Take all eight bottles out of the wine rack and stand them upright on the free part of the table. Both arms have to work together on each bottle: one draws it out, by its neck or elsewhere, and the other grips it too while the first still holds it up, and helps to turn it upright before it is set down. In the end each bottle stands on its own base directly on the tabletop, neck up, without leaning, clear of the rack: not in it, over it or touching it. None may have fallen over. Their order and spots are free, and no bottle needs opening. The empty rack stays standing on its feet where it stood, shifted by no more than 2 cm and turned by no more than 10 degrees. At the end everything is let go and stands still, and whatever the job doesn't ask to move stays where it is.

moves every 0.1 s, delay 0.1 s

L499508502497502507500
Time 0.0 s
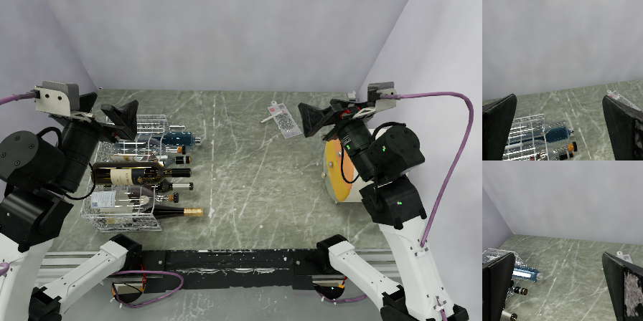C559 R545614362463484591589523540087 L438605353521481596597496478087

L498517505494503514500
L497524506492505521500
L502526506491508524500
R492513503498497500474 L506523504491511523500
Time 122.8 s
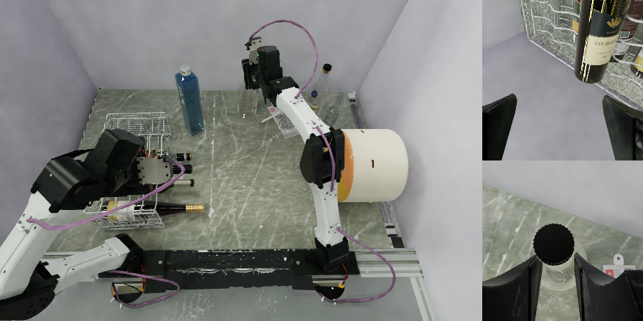C559 R512678451466541585592498538030 L427656346499572570506570428087

R502500496499503500490 L501513501495502504500
R502500496 L502512501495502504500
R503507494497502499490 L502511501496502504500
R503512493495502499490 L501509501496501503500
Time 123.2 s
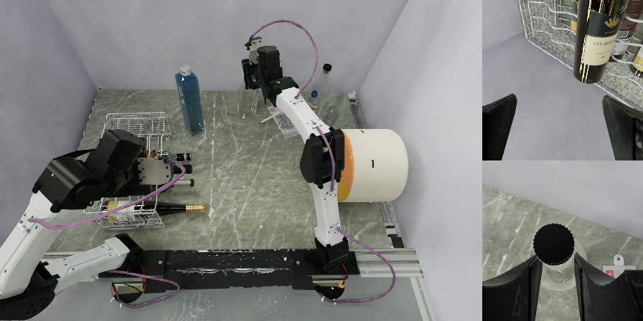C559 R512678451466541585592498538030 L427656346499572569505569428087

R503517492494502498490 L501509501496501503500
R503520491493502498490 L501509501496501503500
R503523490492502497490 L501509501496501503500
R503526489491502497490 L501509501496501503500
R503529489490502497490 L501509501496501503500
R504531488489502496490 L501509501496501503500
R504534487488502496490 L501509501496501503500
R504534487488502496490 L501509501497501503500
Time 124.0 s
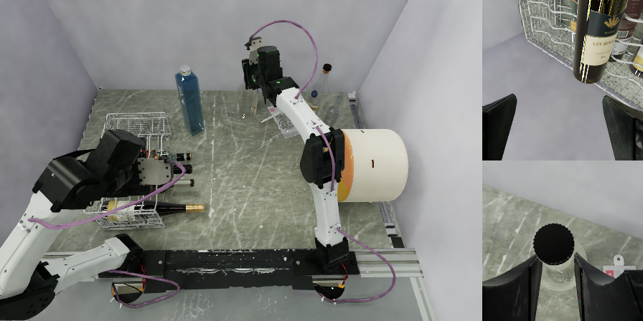C559 R512678451466541585592498538030 L427657346499573569504569427087

R504533487488502496490 L501507501497501502500
R504533487488502496490 L500503501
R504533487488502496490
R504533487488502496490
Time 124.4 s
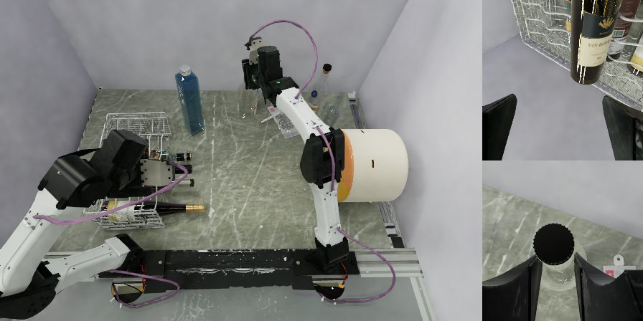C559 R512678451466541585592498538030 L427659346498575567502567425087

R504533487488502496490
R504533488488502496490
R503532488489501496490
R503532488489501496490
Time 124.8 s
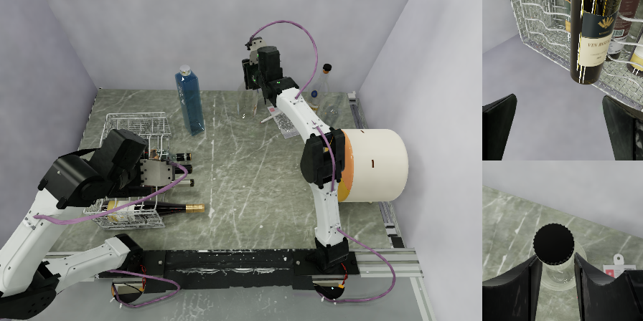C559 R512678451467541585593498537030 L427659346498575566502566425087

R502532488489500496490
R502532489489500495490
R502532489489500495490
R502532489489500495490
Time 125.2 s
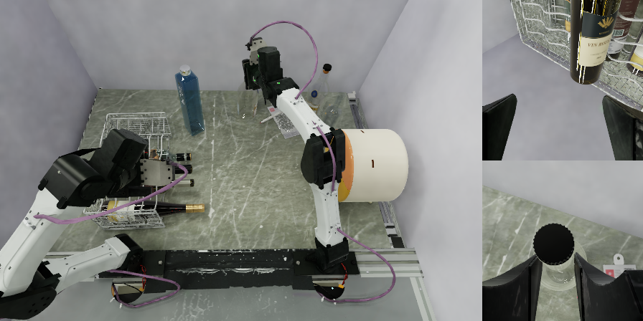C559 R512678451467540585593498537030 L427659346498575566502566425087

R502532489489500495490
R503532489489500495490
R502532489489500495490
R502531489489500496490
R503531489489500496490
R500500500500500500490 L500500500
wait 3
R502508498497501499531 L500501502
R504516496495501497531 L501503503
R504515495495501497529 L501503503
R504508496497501498500 L502503503
R506495490 L502503502
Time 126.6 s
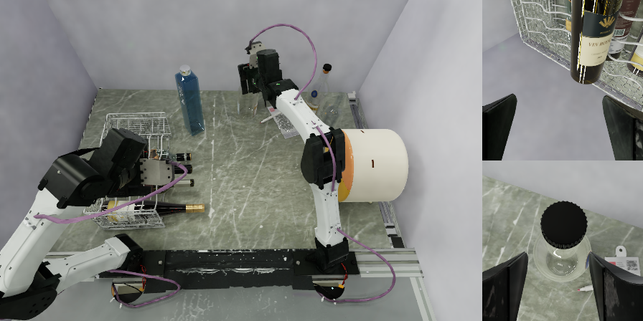C559 R513682449468545583593498537060 L427659346497575566502566425087

R509486483 L502504502
R512474472503500502500 L501504502
R513454466507499504500 L501504502
R512440465510499506500 L501504501
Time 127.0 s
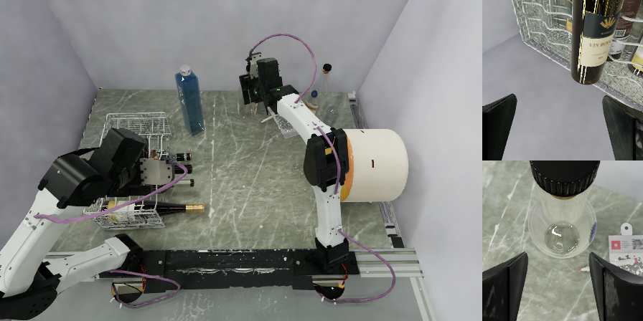C559 R516689440469554578593498537060 L427659347498575567503567425087

R507438465510494511500 L502504501
R503447465507489515500 L502504501
R501462475504489514500 L502504501
R498472472502487515500 L502504501
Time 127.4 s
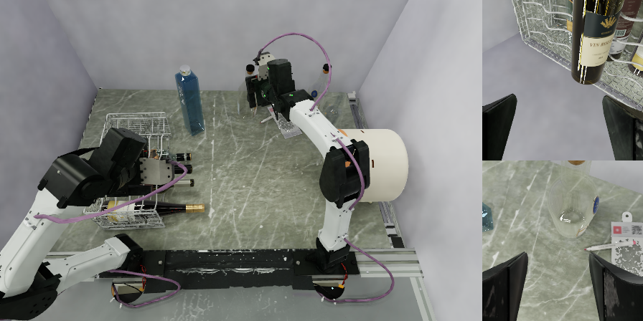C559 R517678428461550578590504543060 L427659347498575567503567425087

R500475470501486516500 L502504501
R499479471501487514500 L502504501
R496473468502486515500 L502503501
R492469467503485516500 L501502501
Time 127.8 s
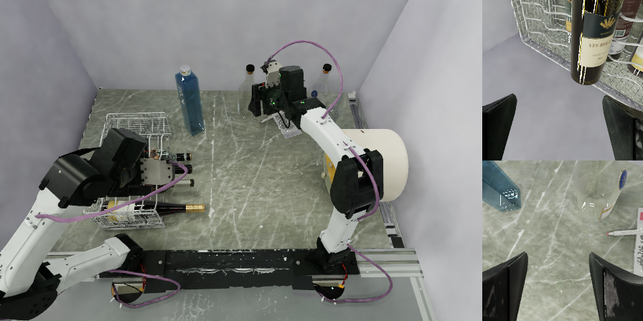C559 R518677416445548568583519553060 L427660347497575566502566425087

R492475468503486515500 L501500500
R491480466502486515500
R489483466501486515500
R489486466501486514500
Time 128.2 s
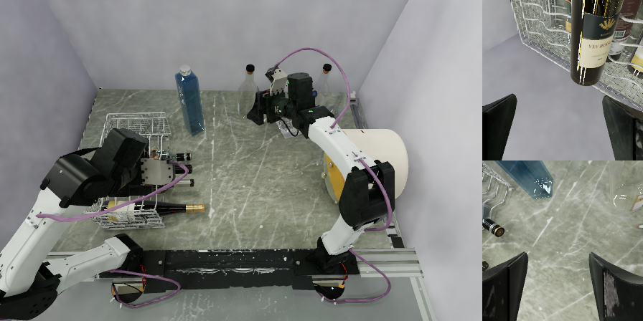C559 R515676403432544558573531561060 L427660347497575566502566425087

R487488465501486515500
R485489465501486515500
R484490466501486515500
R481492466501485515500
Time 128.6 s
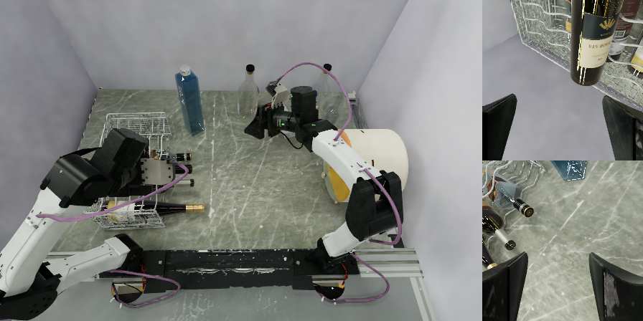C559 R512679393422540548563542566060 L427660347497575566502566425087

R479494467501485516500
R477495467502485515500
R473496468501484516500
R471495469502484516500
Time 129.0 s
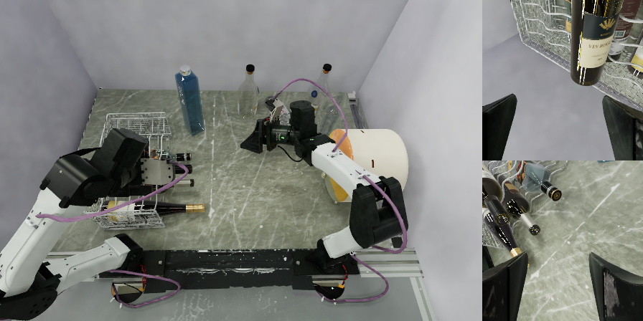C559 R507685380412533535548554569060 L427660347497575566502566425087

R473494474502485516500
R471498476502484516500
R470501479501484517500
R474502486501487514500
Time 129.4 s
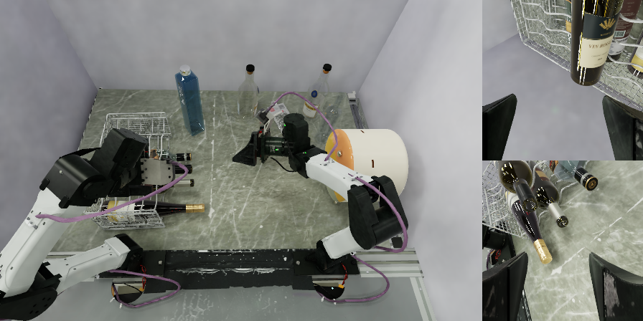C559 R500687371406523523533561572060 L427660347497575566502566425087

R473507487499486513500
R471505489500486514500
R467506490500484516500
R467510490498483516500
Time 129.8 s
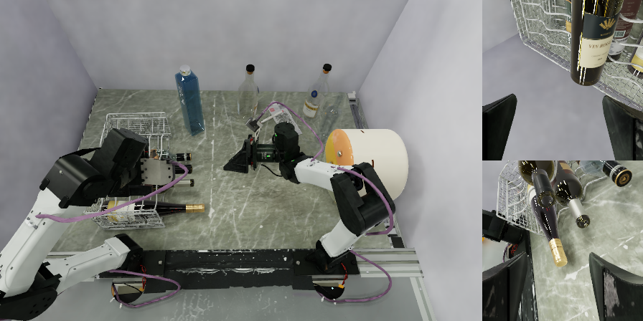C559 R492693366401514510517568571060 L427660347497575566502566425087

R476502495500487513500
R479494499503492511500
R479485503507496509500
R477485505508497508500
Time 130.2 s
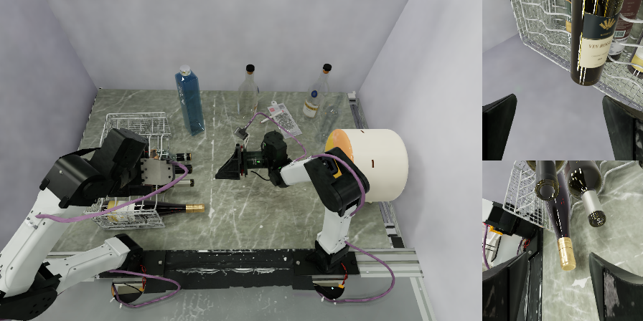C559 R485699363400506498503575566060 L427660347497575566503566425087

R477490507507499506500
R481494510505500505500
R484494512505502504500
R485494513505502504500
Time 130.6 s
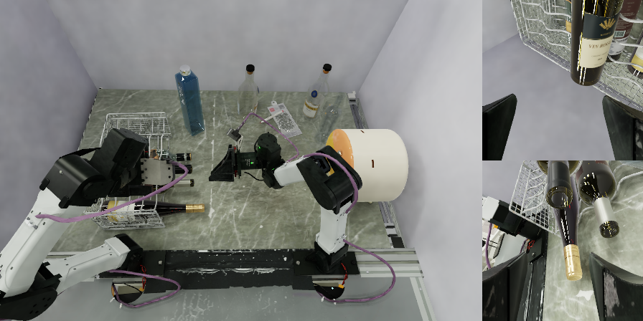C559 R479699360400503493498574568060 L427660347497575566502566425087

R485494513505502504500
R485494512505502504500
R486495512505502503500
R489494512505502503500
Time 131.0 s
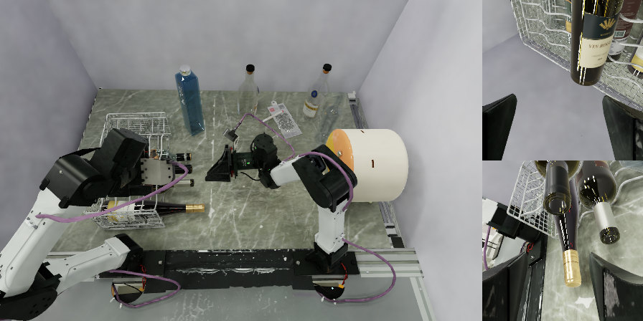C559 R477700361400503493497573568060 L427660347497575566502566425087

R491493513505503503500
R493494513505503503500
R494495512504502503500
R494495511504502503500
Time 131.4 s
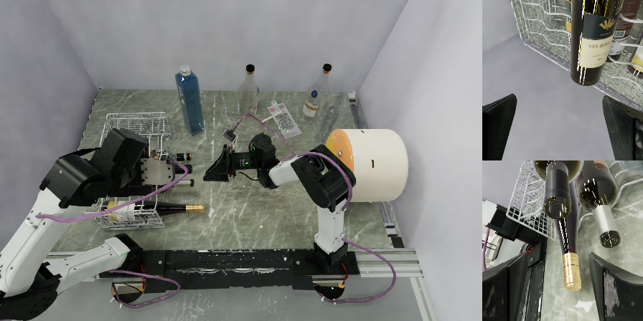C559 R476699361400502494497573568060 L427660347497575566502566425087

R494494511504502503500
R494493511505502503500
R494493511505502503500
R494493511505502503500
R494493511505502503500
R495493511505502503500
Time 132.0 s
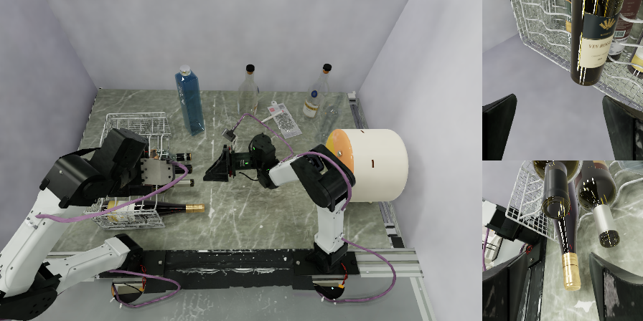C559 R475699361400502494497573568060 L427660347497575566502566425087

R495494510504502503500
R497497507503501502500
R498498505
R498498504
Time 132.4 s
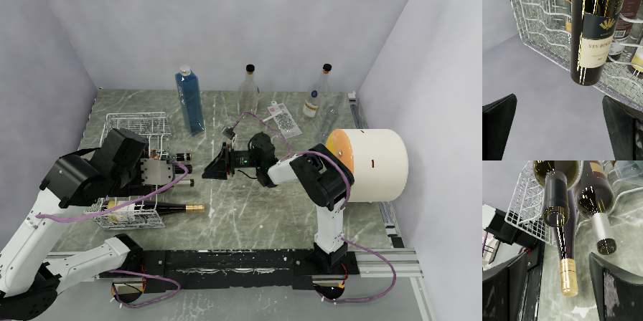C559 R474699363400501495497572570060 L427660347497575566502566425087

R499498504
R499498504
R499498504
R499498503
R499498504
R499498504
R499498503
R499498504
R491498505
R483498506502499501500
R469498505
R460499503
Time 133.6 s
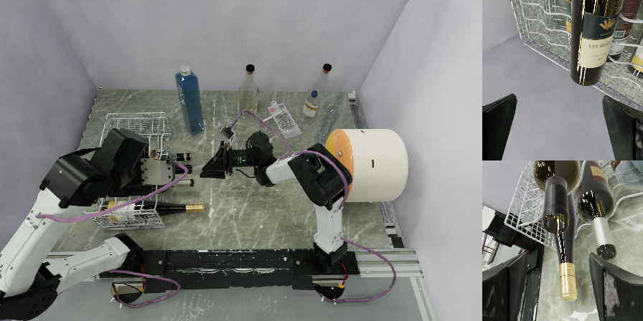C559 R470697363400499493495570571060 L427660347497575566502566425087

R466502502
R468503502
R471505505498503499500
R475504507498504499500
